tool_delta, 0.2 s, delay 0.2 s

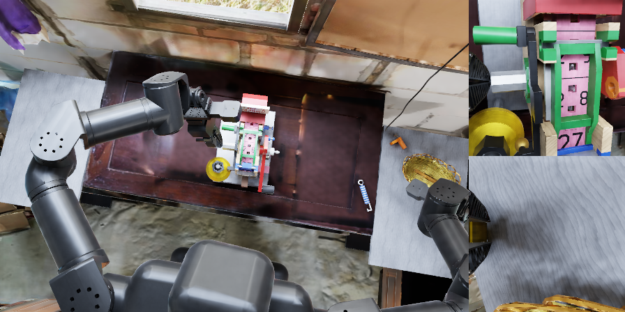R 664 1350 40, 38 87 -32, 64 0 77, 21. L -51 1229 279, 30 91 -30, -20 -24 -95, 0. Camera 1376, 0 98 19, 100 0 0

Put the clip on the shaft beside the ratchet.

R495500491500501500479 L500500500500500500500
